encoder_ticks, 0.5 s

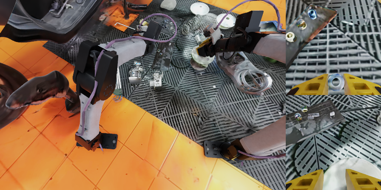R joints 3 117 84 -19 -31 -37, 504 -194 113, 50 55 -67, 77 -63 6, 26. L joints -27 135 103 -22 -31 -31, 549 119 61, 69 22 -69, 26 -96 -4, 17. Camera 75 68 565, 30 5 -95, 7 -100 -3
2087,3374,3005,1828,1695,1622,26,1736,3584,3225,1799,1696,1691,17

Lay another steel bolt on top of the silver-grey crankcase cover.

2188,3501,3234,1585,1720,1526,27,1832,3442,3036,1926,1766,1781,0
